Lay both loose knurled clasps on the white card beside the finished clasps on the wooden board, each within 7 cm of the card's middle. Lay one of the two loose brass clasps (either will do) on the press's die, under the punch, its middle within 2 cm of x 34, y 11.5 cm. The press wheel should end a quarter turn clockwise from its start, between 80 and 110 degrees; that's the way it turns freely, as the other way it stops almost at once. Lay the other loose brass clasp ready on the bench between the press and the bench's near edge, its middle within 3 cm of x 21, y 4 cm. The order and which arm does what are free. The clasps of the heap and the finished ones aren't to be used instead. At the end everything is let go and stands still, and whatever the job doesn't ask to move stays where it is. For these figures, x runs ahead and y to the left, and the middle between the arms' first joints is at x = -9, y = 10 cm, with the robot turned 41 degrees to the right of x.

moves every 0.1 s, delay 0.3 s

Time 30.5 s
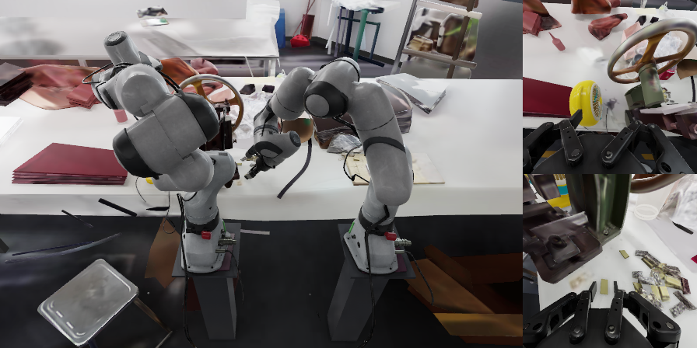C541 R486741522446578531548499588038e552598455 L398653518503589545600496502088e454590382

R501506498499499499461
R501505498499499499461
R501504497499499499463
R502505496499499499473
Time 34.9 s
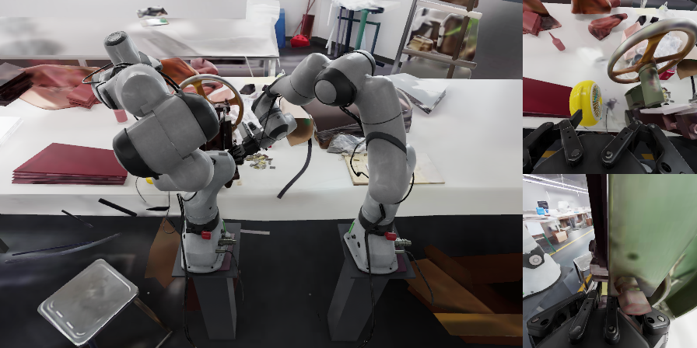C541 R458713509415547476473502596015e562594461 L398653518503589545600496502088e454590382

R494499504
R494499504
R494499504
R494499504
R493498504
R492498504
R491498505
R490497505
R489497505
R489497505
R490497505
R491498505
R493498504
R493498504
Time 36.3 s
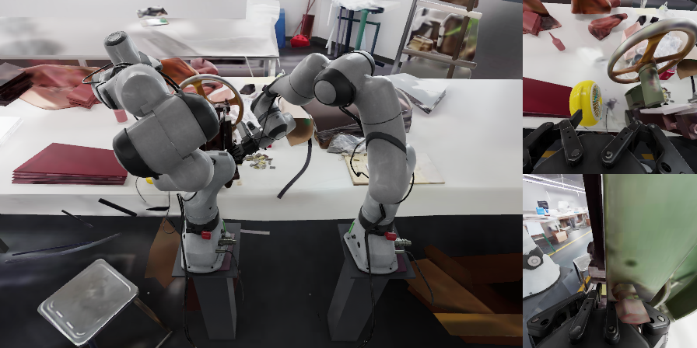C541 R457712509415547476473502596015e561594461 L398653518503589545600496502088e454590382

R493498504
R493498504
R493498504
R493498504
R493498504502502500514
R494498504502502500512
R494498504502502500512
R494498504502501500506
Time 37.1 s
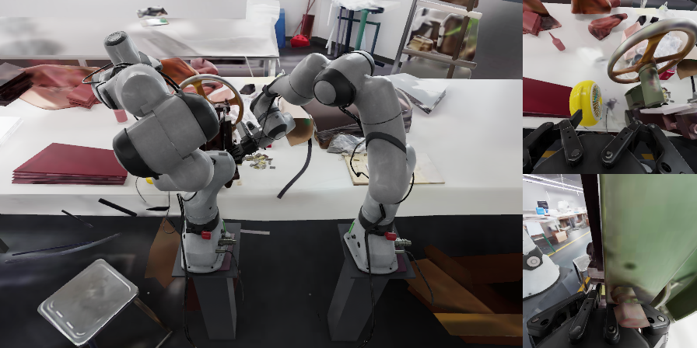C541 R456712509415547476473502596015e561594461 L398653518503589545600496502088e454590382

R495498503
R495498503
R504498503
R513498504
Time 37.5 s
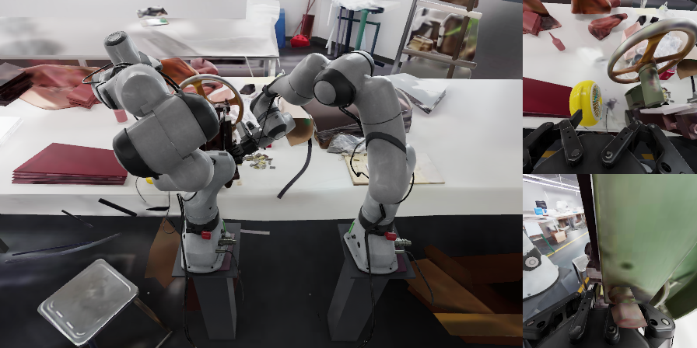C541 R456712510415547477475502597027e561594461 L398653518503589545600496502088e454590382

R528497506
R543497509
R547497509
R549495515502501499500
R545489520503502497500
R539486522503502497500
R526488529503505493500
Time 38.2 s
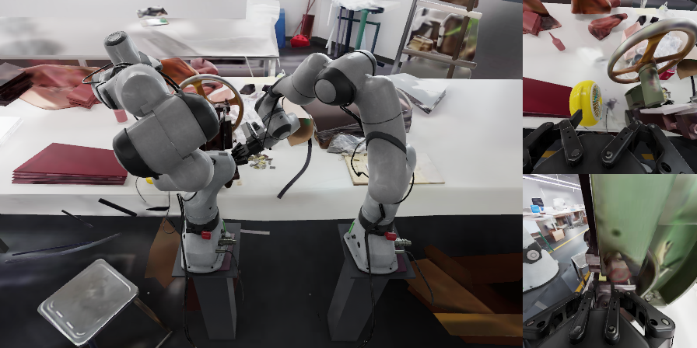C541 R464716513416549479477503597027e563593462 L398653518503589545600496502088e454590382

R514492535502507489500
R504494535502508488500
R495497539503508486509
R492503543503509485509
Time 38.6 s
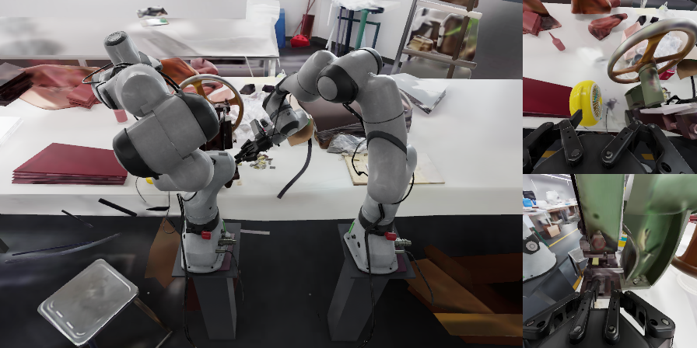C541 R473717521418555483481502598027e565592463 L398653518503589545600496502088e454590382

R491507542503509485507
R491519541503508486500
R493527537503507488500
R495530533502506489500e479524514
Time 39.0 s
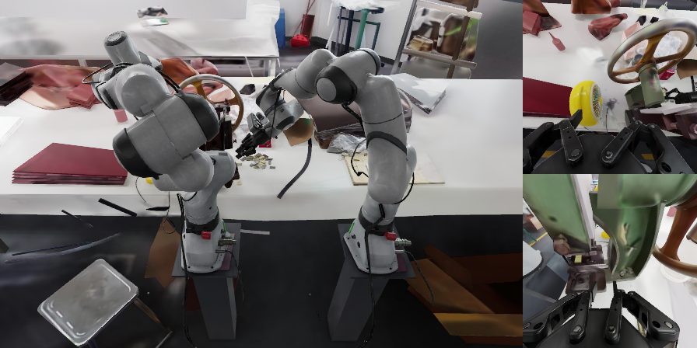C541 R472717531425566491490502599036e563593463 L398653518503589545600496502088e454590382

R497524527502505492500e485520512
R498520520502503495500
R499515514502502498500
R500512511
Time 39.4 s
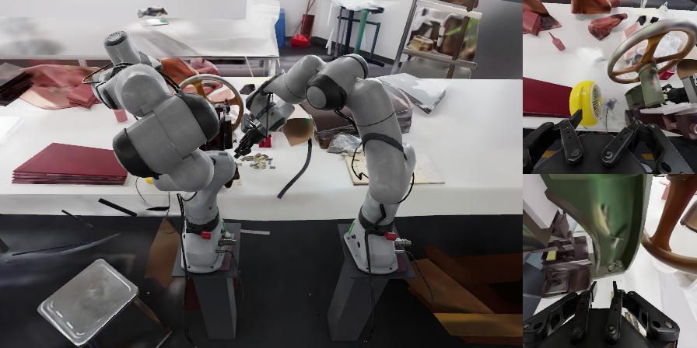C541 R470725539433574497497502600036e557599465 L398653518503589545600496502088e454590382

R500509510
R500506510
R499501510
R499500509
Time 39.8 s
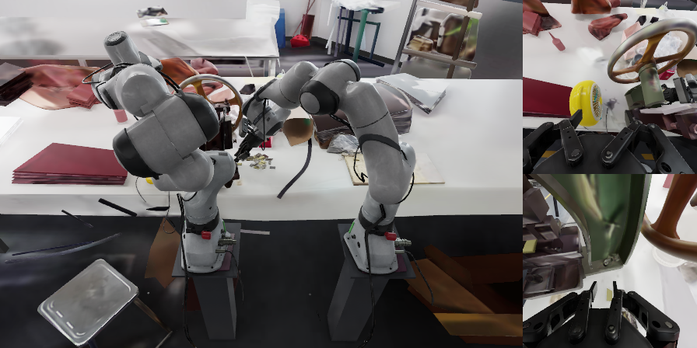C541 R470732541437577498498501600036e553603467 L398653518503589545600496502088e454590382

R499500509
R499501509502501502500
R499501509502501502500
R499499509502501502500
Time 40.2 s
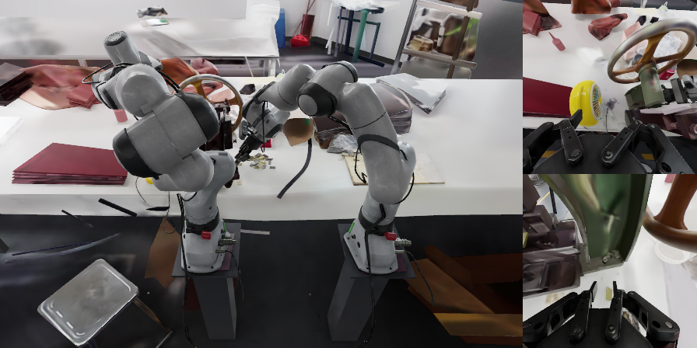C541 R470735541437578497498502600036e552605468 L398653518503589545600496502088e454590382

R499496509503501502500
R499494509503501502500
R499492509503500503500
R499492509503500503500
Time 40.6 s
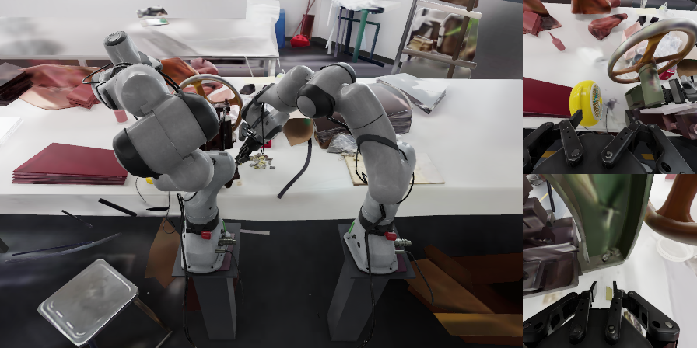C541 R470737541438578497499503600036e551607468 L398653518503589545600496502088e454590382

R500492509503500503500
R500492508502500503500
R500493508502500502500
R500493508502500502500
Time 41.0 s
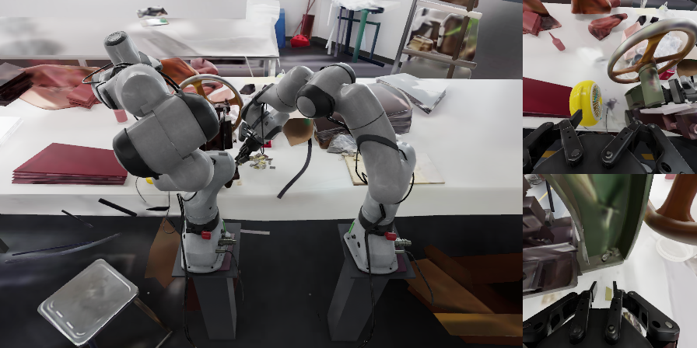C541 R470737542438578498499502600036e551607469 L398653518503589545600496502088e454590382

R499493508502500502500
R500493508502500502500
R500493507502500502500
R500493507502500502500
R500492507502500502500
R500492507502500502500
R500492507502500502500
R500492507502500502500
R500492507502500502500
R500493507502500502500
R501494504
R501495502
R500496500
R500496499
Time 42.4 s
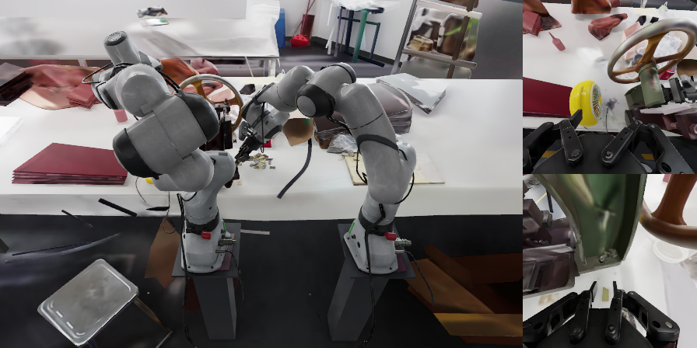C541 R470737543437578499499501600036e551607469 L398653518503589545600496502088e454590382

R500496498
R500496499
R500496499
R501500498
R501504498
R501507498
R502509498
R502510499
